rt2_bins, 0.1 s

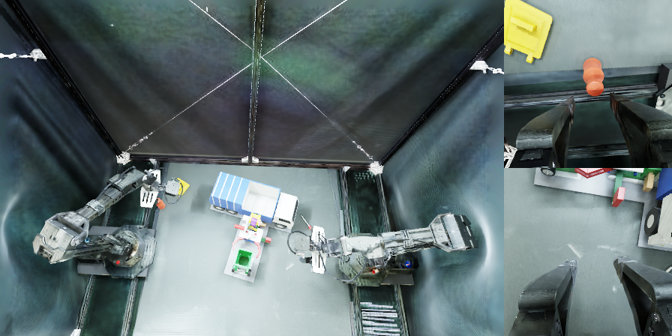R -6 -191 161, 7 50 -87, 100 -8 3, 36. L 206 380 102, 1 -3 -100, -100 4 -1, 37. Camera -218 11 1257, 44 -2 -90, 3 -100 3

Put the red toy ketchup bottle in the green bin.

0 128 128 128 128 128 128 114 128 128 126 128 128 128 107
